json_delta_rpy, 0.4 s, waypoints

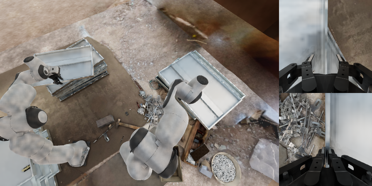R 463 -652 316, 0 0 -100, 60 -80 0, 5. L 618 501 249, 0 0 -100, -96 -26 0, 45. Camera 161 -304 1171, 36 2 -93, 4 -100 0

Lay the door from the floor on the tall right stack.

{"right": {"position": {"x": 37.8, "y": -52.3, "z": 1.1}, "rotation": {"roll": -0.2, "pitch": -0.1, "yaw": -0.1}, "grip": 0.00}, "left": {"position": {"x": 0.7, "y": 0.1, "z": -1.2}, "rotation": {"roll": 0.2, "pitch": 0.1, "yaw": -0.1}}}
